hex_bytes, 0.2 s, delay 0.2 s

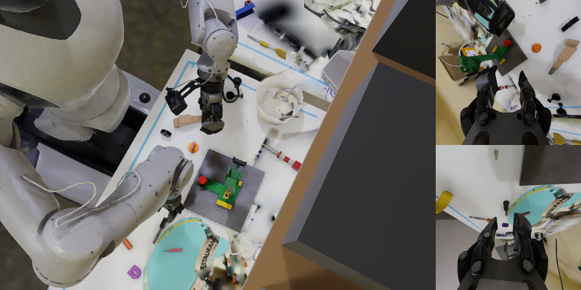R -149 1128 142, -14 95 -29, 90 0 -44, 32. L -26 1016 365, -8 79 -61, -36 54 76, 43. Camera 1199, 0 96 29, 100 0 0

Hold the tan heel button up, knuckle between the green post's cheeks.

7FF8037FB7FC7FB7F5BDB7EC8DD81A667806836A6D
